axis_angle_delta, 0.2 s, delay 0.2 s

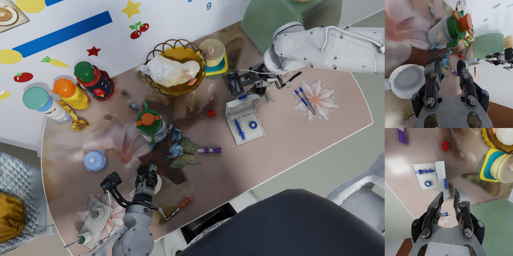R 394 -366 170, 11 22 -97, 96 -29 4, 25. L 350 56 152, 71 -52 -48, 1 -67 74, 33. Camera 213 -20 914, 22 -14 -97, -54 -84 0

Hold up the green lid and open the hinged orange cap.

right position: 0.0 0.0 0.0; gripper: 2.4
left position: 1.5 -1.5 -0.5; rotation: 0.56 -0.82 0.06 17.4; gripper: 3.4
